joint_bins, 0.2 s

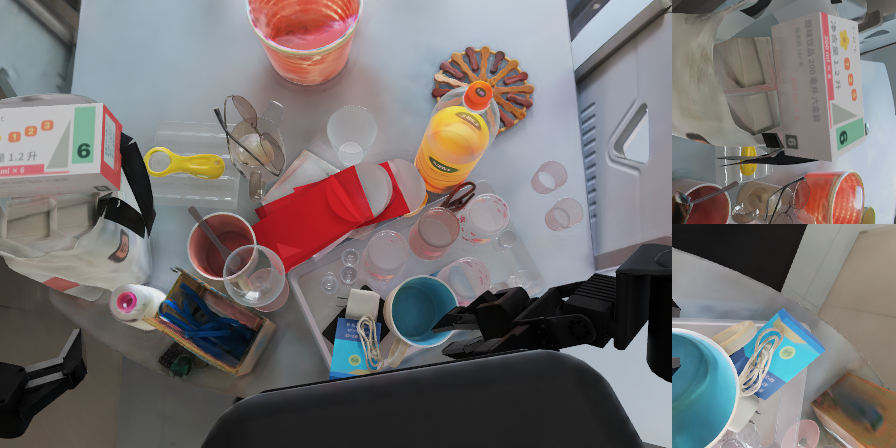R joints -28 -77 85 -132 2 13 26, 173 -136 102, 0 61 -79, 93 29 22, 25. L joints 61 13 43 -158 29 46 -24, 250 337 258, 77 -20 -60, -25 -97 0, 107. Camera 159 20 898, 23 -3 -97, -14 -99 0

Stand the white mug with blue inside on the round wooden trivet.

129 133 129 131 129 130 127 58 128 128 128 128 128 128 128 255
